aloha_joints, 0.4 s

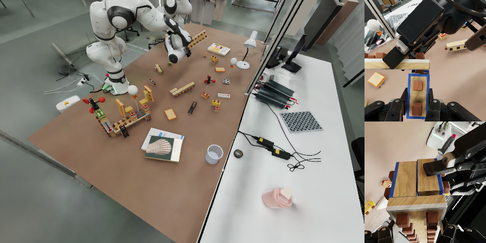R joints -23 27 65 -131 102 135 80, 356 7 246, -14 98 -17, -63 4 77, 64. L joints -82 6 7 -134 81 136 -99, 291 4 220, 78 -20 -59, -46 -82 -33, 32. Camera 865 -1173 860, -23 55 -80, 89 46 6
[-1.425, 0.096, 0.114, -2.334, 1.411, 2.373, -1.735, 0.36, -0.393, 0.463, 1.129, -2.294, 1.776, 2.356, 1.391, 0.72]

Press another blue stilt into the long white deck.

[-1.423, 0.107, 0.117, -2.306, 1.397, 2.368, -1.722, 0.00, -0.381, 0.470, 1.128, -2.293, 1.785, 2.366, 1.380, 0.26]
